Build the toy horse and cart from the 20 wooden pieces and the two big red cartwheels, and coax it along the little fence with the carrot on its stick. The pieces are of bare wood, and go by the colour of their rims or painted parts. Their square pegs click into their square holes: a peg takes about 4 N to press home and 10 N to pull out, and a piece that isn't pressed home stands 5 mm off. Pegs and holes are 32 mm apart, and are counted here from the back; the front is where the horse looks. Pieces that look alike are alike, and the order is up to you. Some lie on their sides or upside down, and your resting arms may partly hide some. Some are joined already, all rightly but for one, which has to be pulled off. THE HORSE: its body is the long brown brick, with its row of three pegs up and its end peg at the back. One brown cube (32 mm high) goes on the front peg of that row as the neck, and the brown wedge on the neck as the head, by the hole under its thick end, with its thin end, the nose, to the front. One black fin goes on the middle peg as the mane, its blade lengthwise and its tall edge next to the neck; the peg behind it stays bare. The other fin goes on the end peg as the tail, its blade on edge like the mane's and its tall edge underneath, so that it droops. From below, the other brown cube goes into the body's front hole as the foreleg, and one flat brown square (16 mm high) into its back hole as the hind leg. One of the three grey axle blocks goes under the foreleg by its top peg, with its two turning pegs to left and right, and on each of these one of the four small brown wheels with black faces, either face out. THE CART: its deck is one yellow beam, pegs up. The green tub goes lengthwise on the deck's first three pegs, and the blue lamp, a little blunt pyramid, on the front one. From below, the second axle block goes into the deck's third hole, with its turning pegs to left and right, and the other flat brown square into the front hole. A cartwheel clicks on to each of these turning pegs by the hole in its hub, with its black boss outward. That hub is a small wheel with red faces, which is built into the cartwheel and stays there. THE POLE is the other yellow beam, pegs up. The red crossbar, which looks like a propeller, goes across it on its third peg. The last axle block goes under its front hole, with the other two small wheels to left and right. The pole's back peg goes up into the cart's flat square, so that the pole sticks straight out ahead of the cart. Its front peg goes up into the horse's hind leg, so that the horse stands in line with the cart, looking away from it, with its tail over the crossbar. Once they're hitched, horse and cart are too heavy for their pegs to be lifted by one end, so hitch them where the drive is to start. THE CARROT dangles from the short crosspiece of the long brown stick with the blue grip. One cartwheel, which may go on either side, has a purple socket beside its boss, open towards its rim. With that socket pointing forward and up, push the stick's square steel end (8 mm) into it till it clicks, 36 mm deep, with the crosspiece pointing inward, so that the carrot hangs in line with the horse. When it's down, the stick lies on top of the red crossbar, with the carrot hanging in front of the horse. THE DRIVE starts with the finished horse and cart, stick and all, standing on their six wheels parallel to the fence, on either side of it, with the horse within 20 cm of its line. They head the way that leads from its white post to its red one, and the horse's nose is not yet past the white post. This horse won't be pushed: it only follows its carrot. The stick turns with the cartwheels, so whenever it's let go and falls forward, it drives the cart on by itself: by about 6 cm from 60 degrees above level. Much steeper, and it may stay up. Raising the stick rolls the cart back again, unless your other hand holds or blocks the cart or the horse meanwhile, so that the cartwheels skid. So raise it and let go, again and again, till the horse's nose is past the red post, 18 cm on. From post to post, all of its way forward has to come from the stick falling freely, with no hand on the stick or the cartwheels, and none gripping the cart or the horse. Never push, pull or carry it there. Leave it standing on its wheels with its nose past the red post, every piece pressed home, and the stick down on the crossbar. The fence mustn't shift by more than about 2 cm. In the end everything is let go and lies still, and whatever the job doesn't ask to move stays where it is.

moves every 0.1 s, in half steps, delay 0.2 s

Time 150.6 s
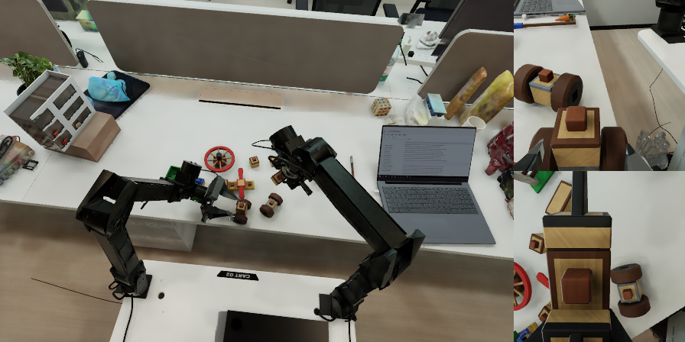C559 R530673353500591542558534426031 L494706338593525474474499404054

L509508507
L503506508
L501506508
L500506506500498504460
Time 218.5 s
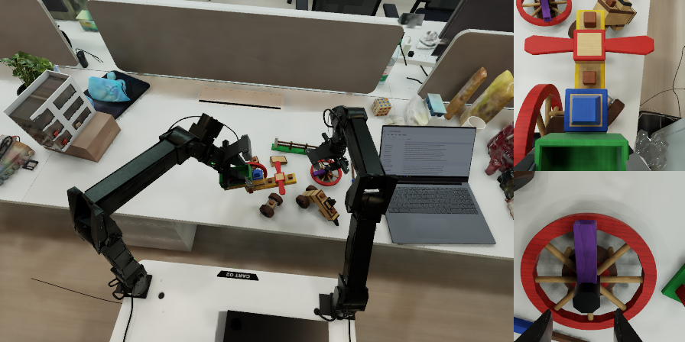C559 R575707378500600499469501595041 L502674351572569497507488401052

R500524506
R500518506
R500508504
R500500504
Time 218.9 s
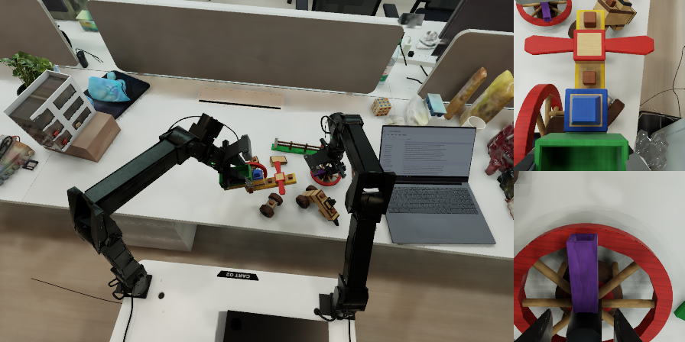C559 R575714378500600499469501595041 L502674351572569497507488401052

R500494504
R500492502
R500492502502500500460
R500492502502500500460
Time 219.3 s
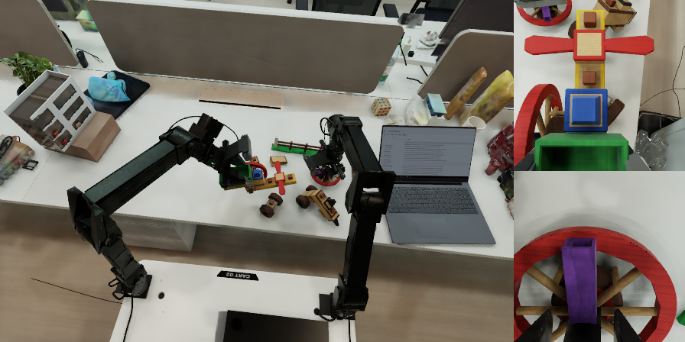C559 R575714378500600499469501595041 L502674351572569497507488401052

R500494502502500500473
R500494502502500500480
R500494502502500500480
R500496502502500500480
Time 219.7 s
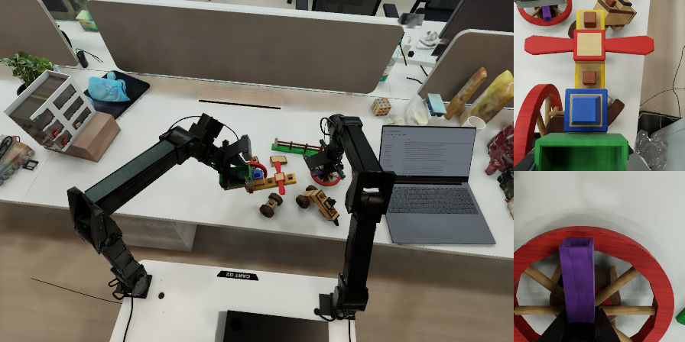C559 R575714379500600500469500595020 L502674351572569497507488401052

hold
hold
hold
hold
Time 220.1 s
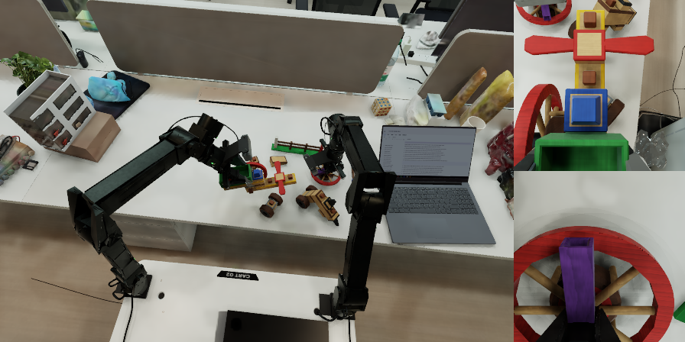C559 R575714379500600501469499595020 L502674351572569497507488401052

R500486500 L501502512500494500490
R500474500 L502502522500486502490
R494460494504504500490 L500504552502466502490
R487456489506508500490 L497506578502450502490
R473438480516522503490 L496500590504440500490
R458424473523532506490 L494494593504438496490
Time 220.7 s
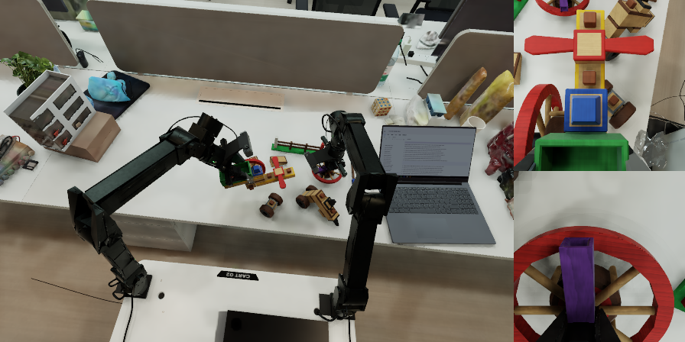C559 R574707378501600504471496596020 L502675358570571509524488404052

R442408466535546514490 L495494571502452496490
R435406462543554519490 L497494548502468496490
R431420465544556529490 L500496528502484496490
R434432471545558535490 L503496518504492498490
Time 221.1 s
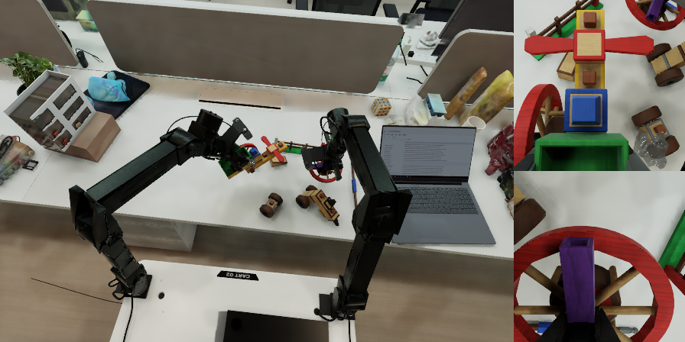C559 R563688368498596527500473596020 L500674370565570530553487416052

R434448478541556543490 L503496514506496500490
R435454484540554549490 L503498512
R435462494538550556490 L503498510
R434466499536546560490 L503498510
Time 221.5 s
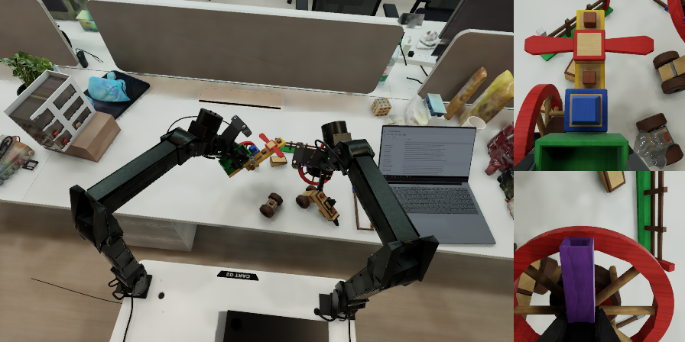C559 R553680361490587549535457583020 L500674371565569531554487417052

R432468505535542566490 L503500508
R430468509531538570490 L502500504
R431466511527534574490
R429464511525530576490
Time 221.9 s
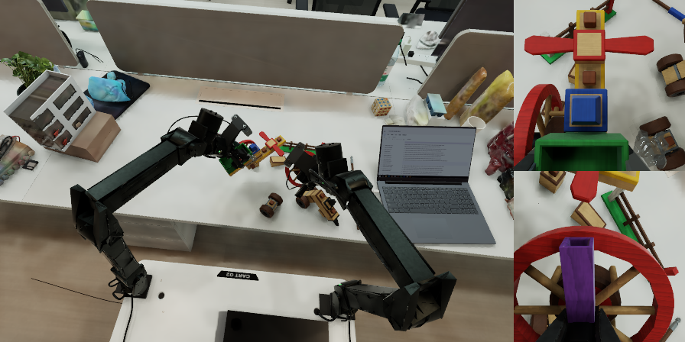C559 R540677358476568570573466559020 L500674372565569533555489417052

R427464511522524581490
R429462511520520581490
R430458505518514583490
R430454501516510585490
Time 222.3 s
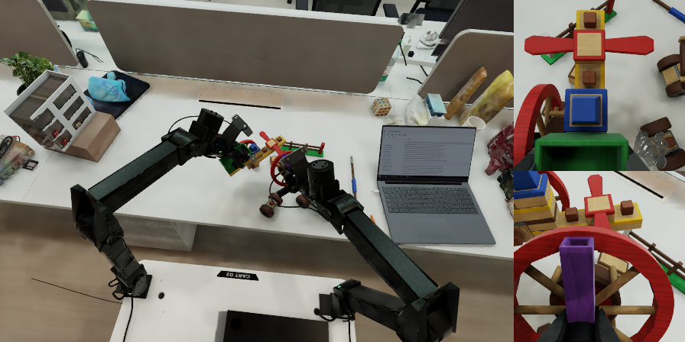C559 R529675357463549579589494545020 L500674372565569533555489417052

R436460496512506583490
R443466494510504582490
R457508493507500566490
R472540496508500552490
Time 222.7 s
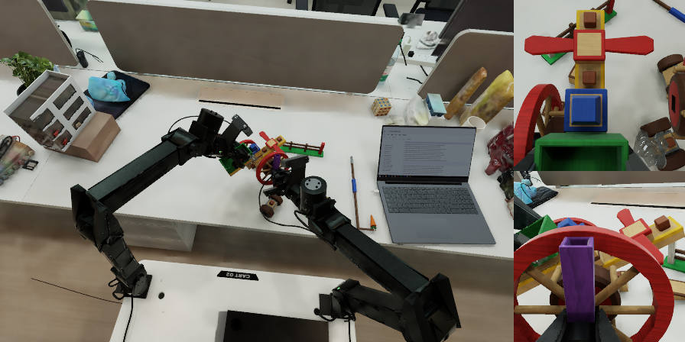C559 R518675355450524583583539540020 L500674372565569533555489417052

R484546501508500532490
R488528507511500521490
R489498517513500513490
R489484521511500509490
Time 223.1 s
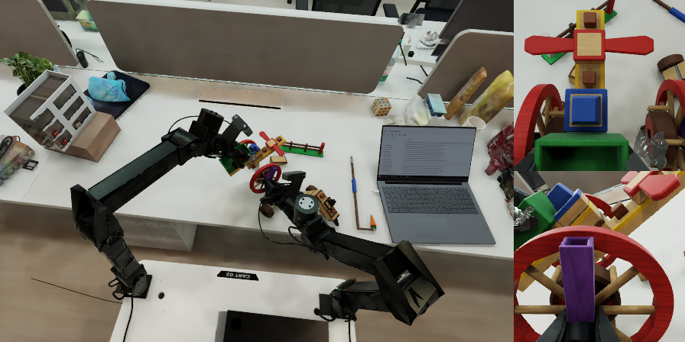C559 R515687354447517583577551538020 L500674372565569533555489417052

R487476517509500507490
R485478511509498507490
R484482507506498506490
R486482505506498506490
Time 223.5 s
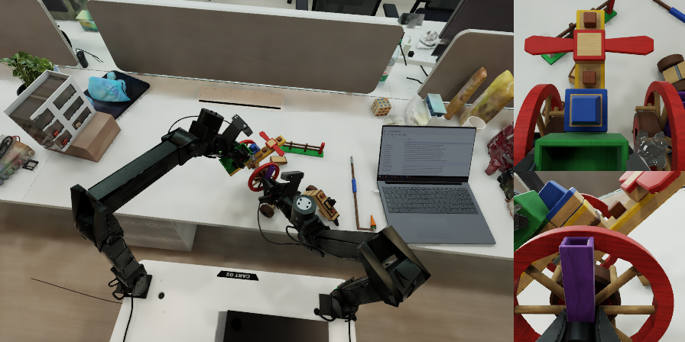C559 R514688356447515584576552539020 L500674372565569533555489417052

R490482505506498506490
R492484505506498506490
R494484504506500506490
R494482504506500506490
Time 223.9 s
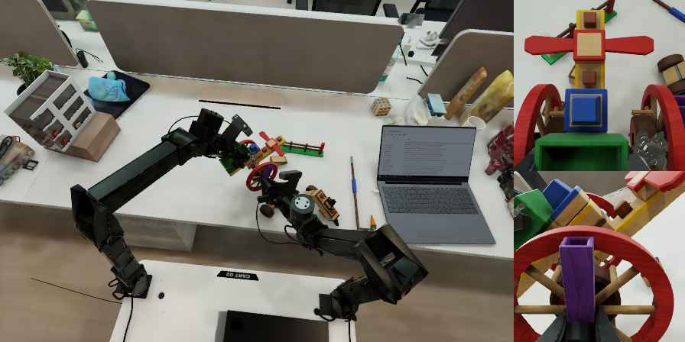C559 R513688356447515583576552539020 L500674372565569533555489417052

R494480504506500506490
R496484502506498506490
R498492500
hold
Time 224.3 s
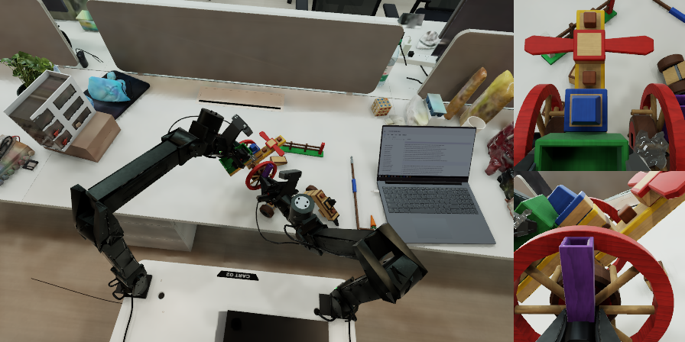C559 R512685357446512583575552541020 L500674372565569533555489417052

hold
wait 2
R494502504
R489502509
R489500511
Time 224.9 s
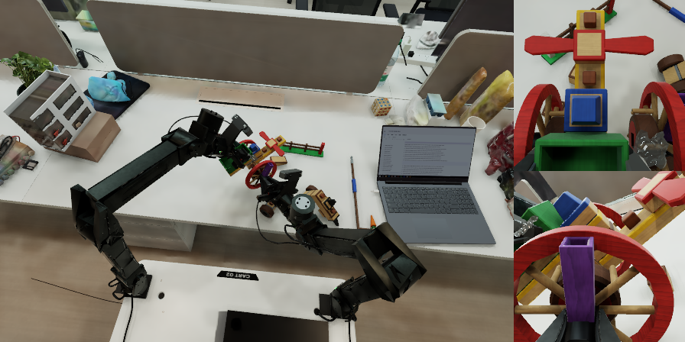C559 R512686357446511583574553541020 L500674372565569533555489417052

R491496509
R494494506
R496494504
R498496504
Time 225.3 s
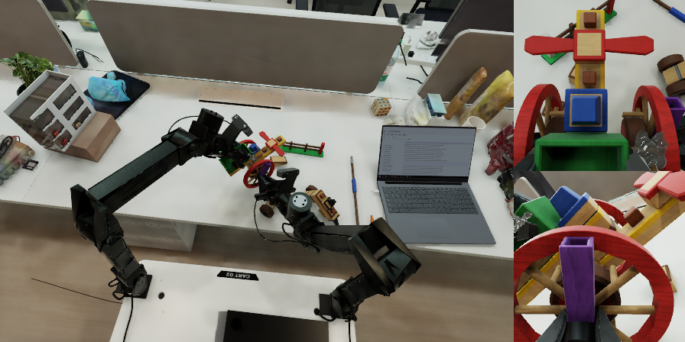C559 R510686359445511583574553542020 L500674372565569533555489417052

hold
hold
R498498502
R498498502
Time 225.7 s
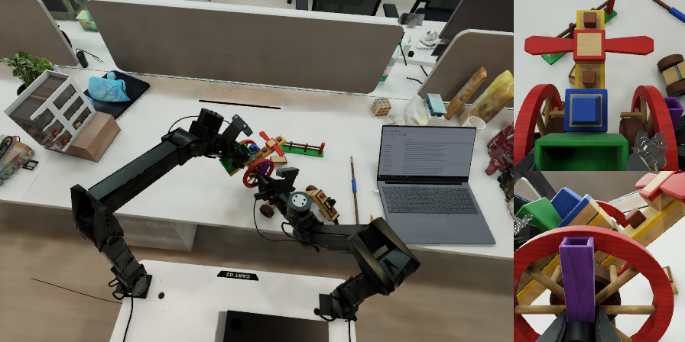C559 R510686359445511583574553542020 L500674372565569533555489417052

hold
R500500504
R498502504
R498500504
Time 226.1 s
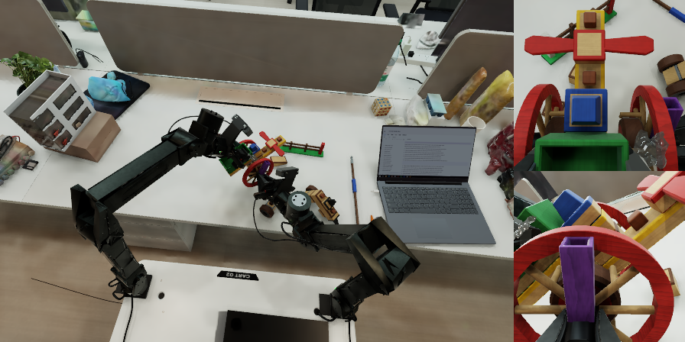C559 R510686359445511583574553542020 L500674372565569533555489417052

R498498504
R496500506
R496502506
R496500506
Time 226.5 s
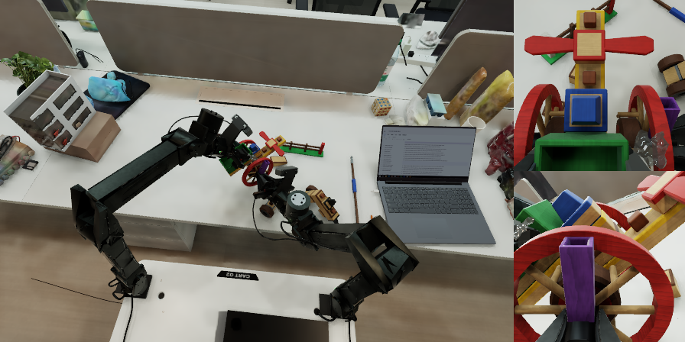C559 R509686360445511583574553542020 L500674372564569534555490417052

R496502506
R493502511 L507500489494504496490
R493502513502500502490 L513502479492508495490
R495502508 L519502463485514491490
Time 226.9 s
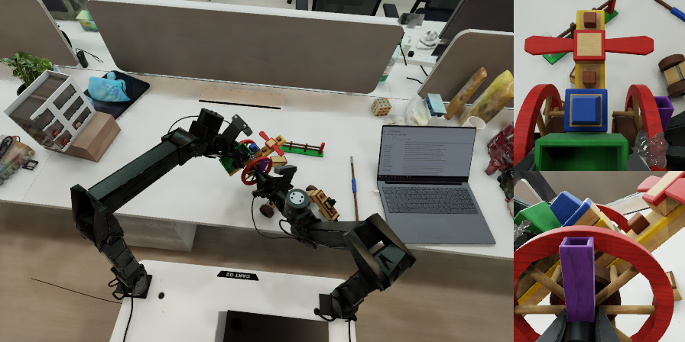C559 R509686361445511583574553542020 L500674372564569534555490417052

R496500506502498502490 L530504446479520489490
R498500504 L530504446479520489490
R500498502 L528502448481520489490
R500496502 L529500450483520489490
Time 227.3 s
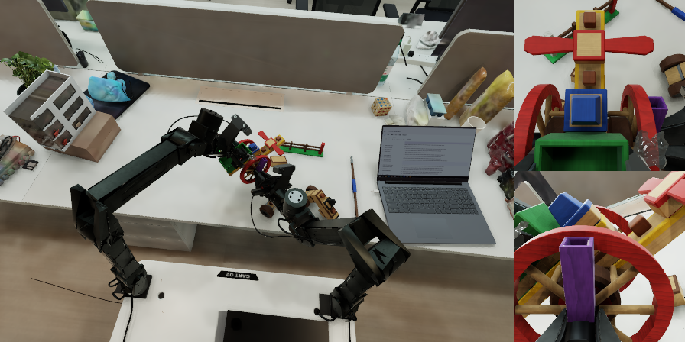C559 R508686362445509583573553543020 L500674372564569533555489417052

R500496502 L529500450483518489490
R500496504 L529500450483518489490
R500496502 L529500450483518489490
R500496502 L529500452483518489490
R500496502 L529500452483518489490
R500496502 L529500452483518489490
R500496502 L529500452483518489490
R504498498500502498490 L514498477492510495490
R506498494498502496490 L502496502502502500490
R506500496509500481490
R504504498522498464490
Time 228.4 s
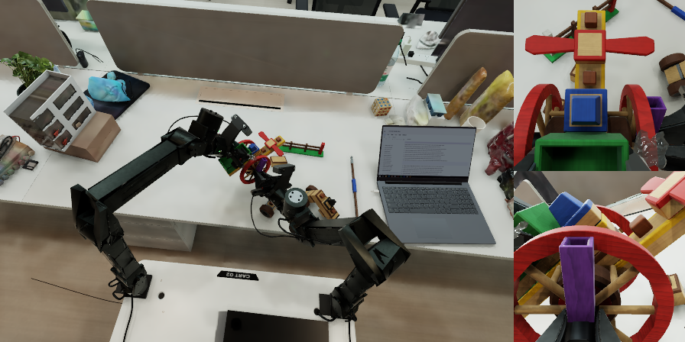C559 R508686362445510583574551543020 L500674372564569533555489417052

R504504498518498473514
R502502498509498485511
R502504498502500494508
R502510498
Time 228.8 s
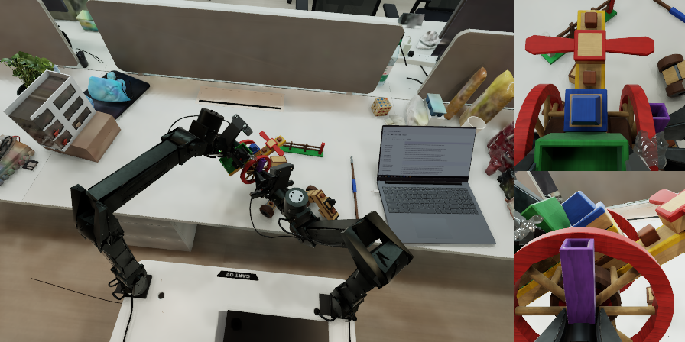C559 R508685362445508583579538549029 L500674372564569532555488417052

R502512498 L500496504
R504514498 L498496504
R511512485 L491504509502504502490
R516510475 L481512515503508508490
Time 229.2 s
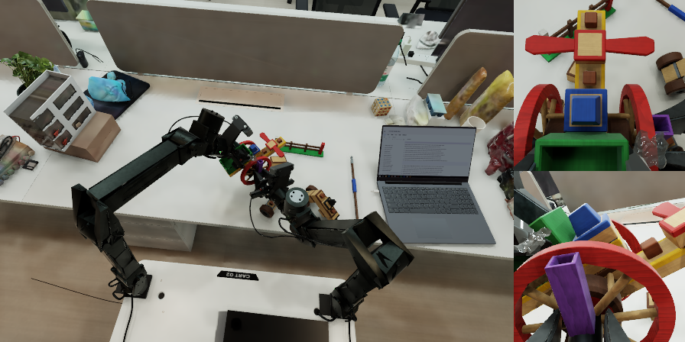C559 R508685362445509583579537549029 L500674372565569532554488417052

R520504471498498496500 L454530525503524518490
R522502470497498492500 L428544533504536528490
R517508483497494480540 L400554533502550528490
R510514497494490468540 L385558524500562524490
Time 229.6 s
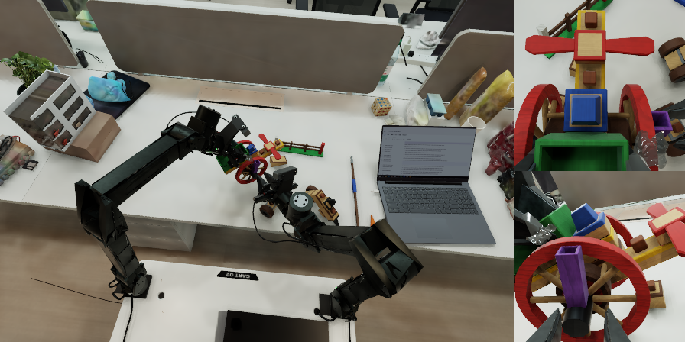C559 R512684357445510583580536548029 L494678376563574525544493410052

R512526497489484453540 L378548508499568510490
R515536491486478441525 L377536496498570498490
R522556476480472437513 L393518487497562484490
R530570464476468438500 L408506478496552474490
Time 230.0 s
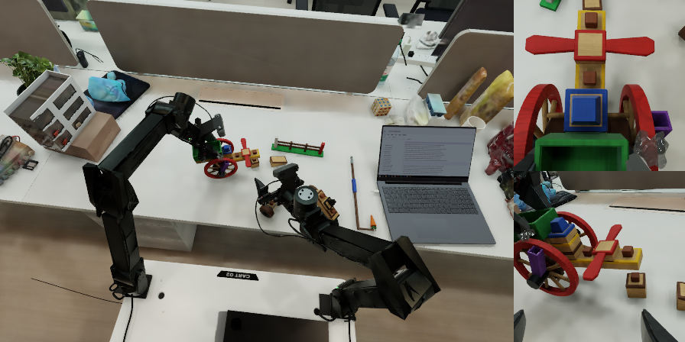C559 R516686357444531577583513555086 L467688385561579502505499400052

R533580450470462444500 L446508472496536474490
R534584442466458448500 L474512470494524476490
R530580438467460458500 L498520474491514485490
R526574438468464468500 L506526476487506489490
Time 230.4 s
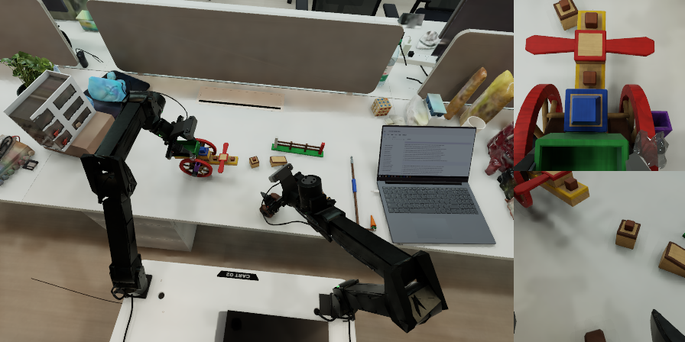C559 R523699350446562557571497571088 L455691385567574492484504401052

R517556453475474480500 L506516476487500491490
R508536465483482489500 L502508476488500497490
R503518480492490495500 L492508476488500503490
R499508488494494498500 L492510476486500505490
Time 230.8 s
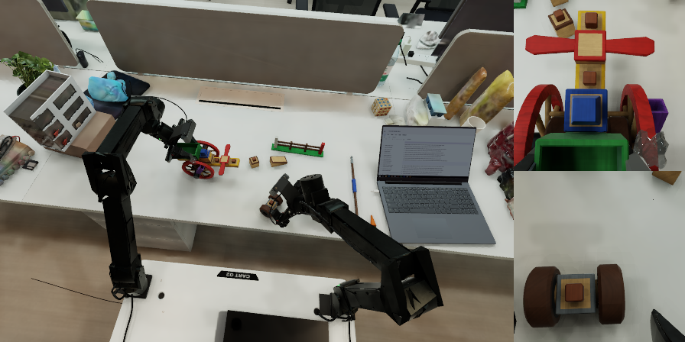C559 R526708343448575541560498580088 L457693385572569491483505402052

R497504492494496500500 L492508476486500505490
R495504492 L492508476486500505490
R495504492 L492510478488500505490
R497504492 L495508480490502505490
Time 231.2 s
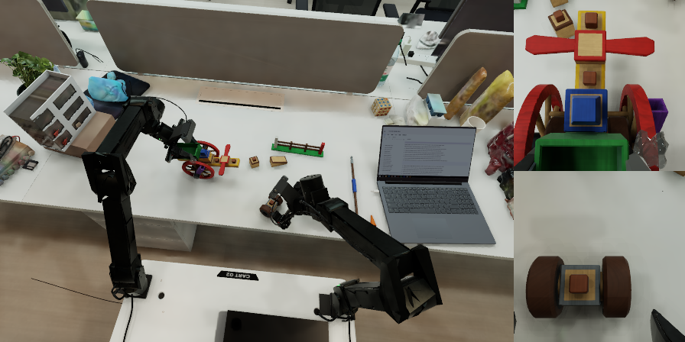C559 R526708342449576539559498581088 L457693384572569491483504401052

R498502494 L495508484490502505490
R498502496 L497508490492500503490
L500504498
hold
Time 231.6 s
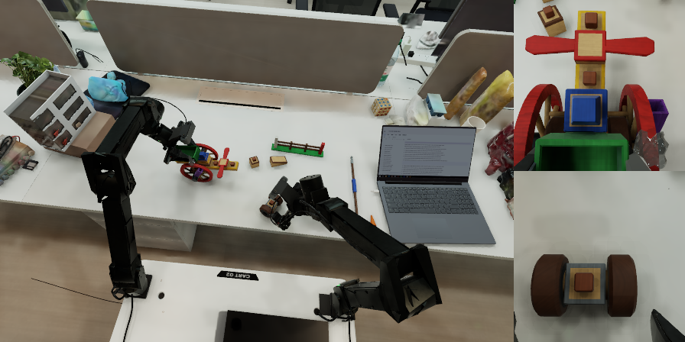C559 R526709341448577538558500581088 L456693382571570488483500401052

hold
hold
hold
hold
hold
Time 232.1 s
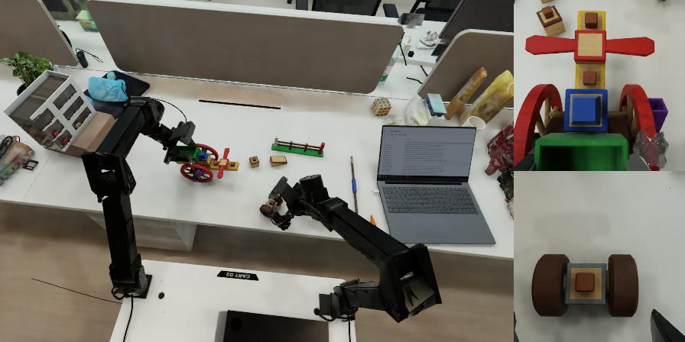C559 R526709341448577537558500581088 L456693382571569488483500401052

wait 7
R494510504
R487520509
R481526515
R479528517
R483524515
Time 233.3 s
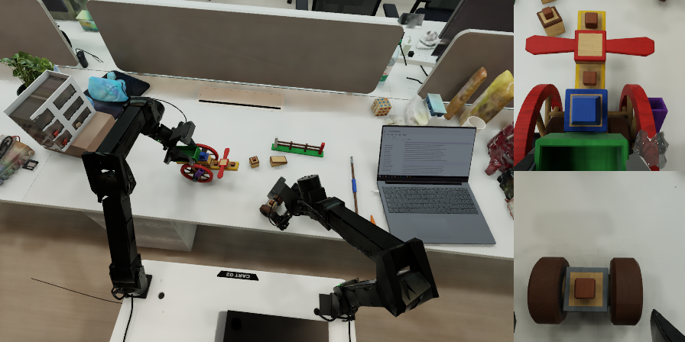C559 R524712342447577536557501582088 L456693382571569488483500401052

R487518513
R493512511
R497508508
R500502506
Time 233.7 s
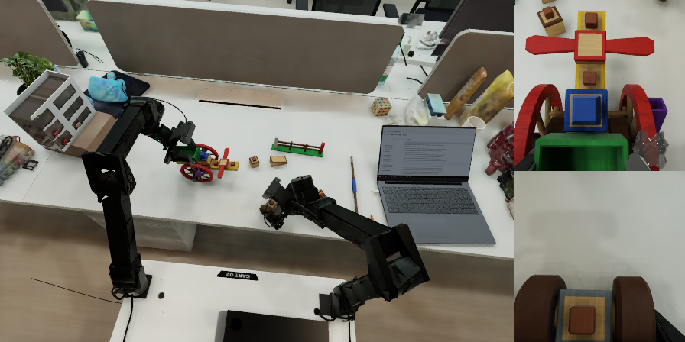C559 R521716344447577536557501582088 L456693382571569488483500401052

R502498504
R502498502502504500460
R502500502502504500460
R502500502502502500460
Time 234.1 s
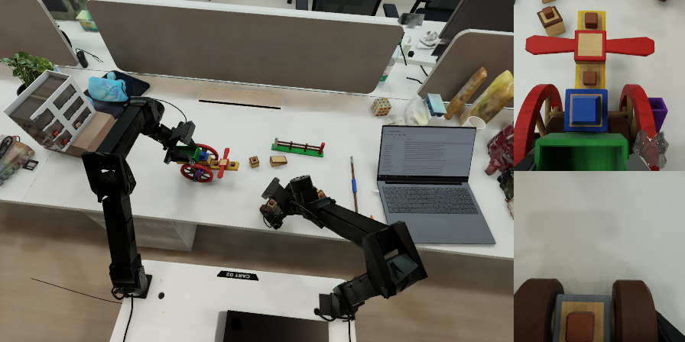C559 R521716345447577537558501582076 L456693382571569488483500401052

R502498502502502500460
R502498502502502500460
hold
hold
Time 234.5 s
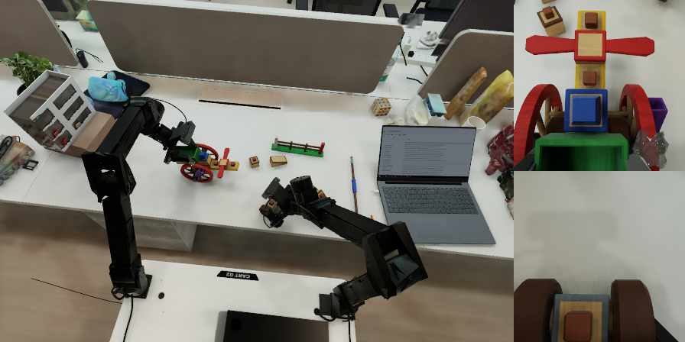C559 R521716345447576537558501581076 L456693382571569488483500401052

hold
hold
hold
hold
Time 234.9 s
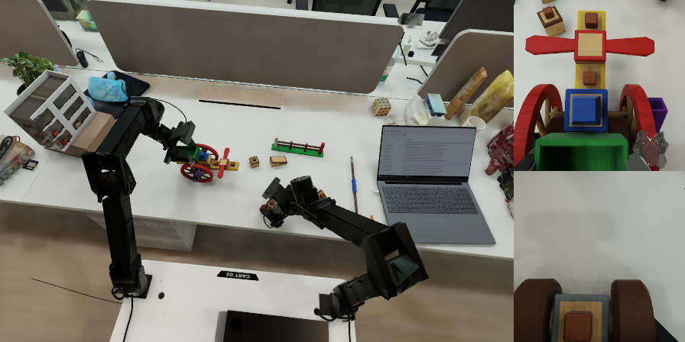C559 R521716345448576538559500581076 L456693382571569488483500401052

R500486500
R498474500
R491470513500496496490
R484474523498492494490
R467482550495482488490
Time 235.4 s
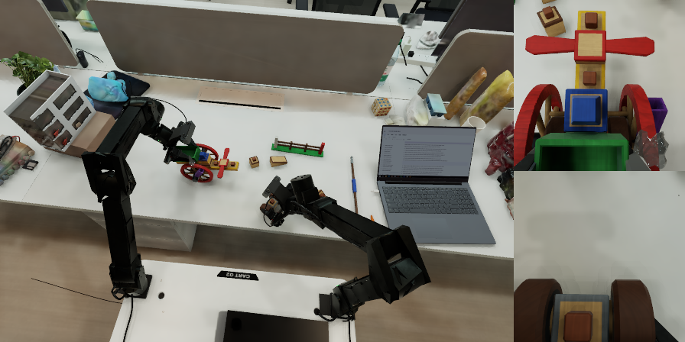C559 R520712346448576538559500581076 L456693382571569488483500401052

R453488569493472484490
R438498585493462480490
R430508589489456479490
R435524573487454479490
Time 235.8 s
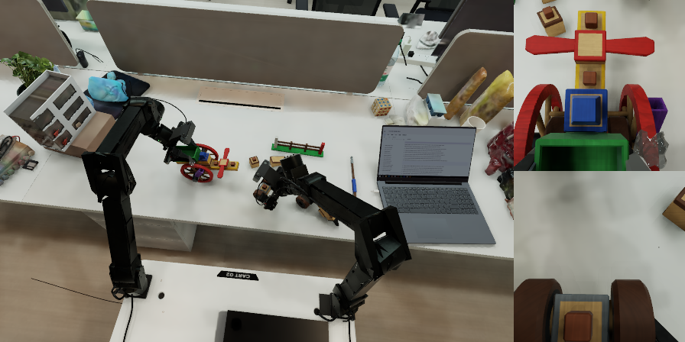C559 R512708361450581530547496588076 L456693382571569488483500401052

R445532552487456483490
R450530526487468489490
R449522512489478493490
R452510503494488498490
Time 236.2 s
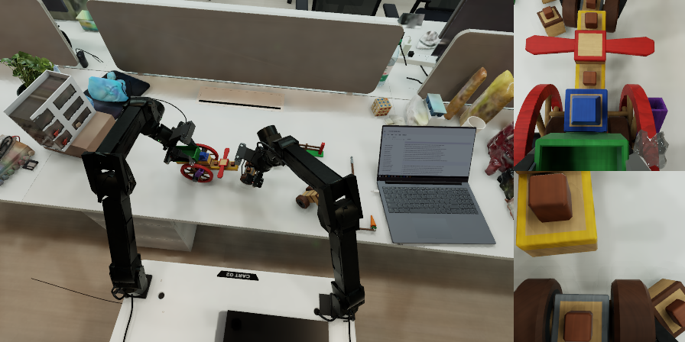C559 R500713376455588514524497597076 L456693382571569488483500401052

R462506499496496500490
R478498496
R485494493496498500490
R493494490
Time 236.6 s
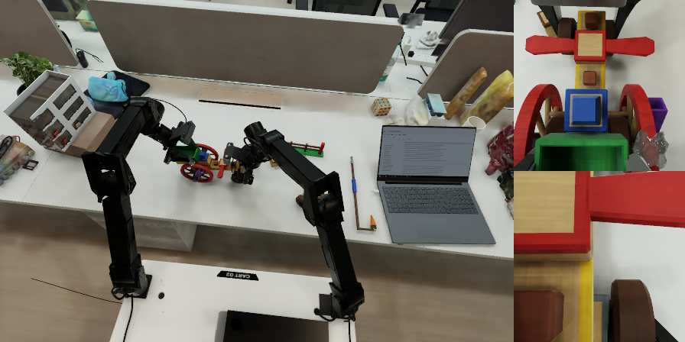C559 R492714377455588510519498598076 L456693382571569488483500401052

R495498490
R497500490
R498500494
R500500494
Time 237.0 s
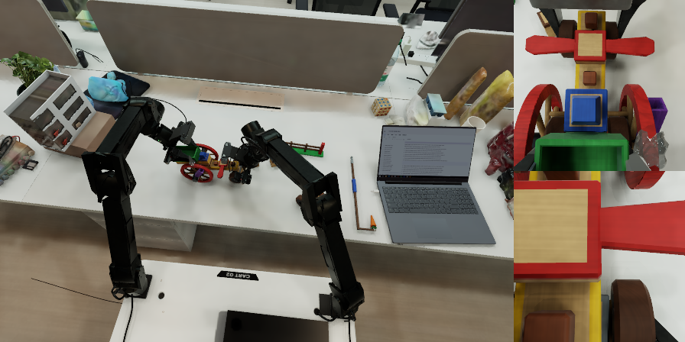C559 R491713377455589510518498598076 L456693382571569488483500401052

R500500494
R500500494
hold
hold
hold
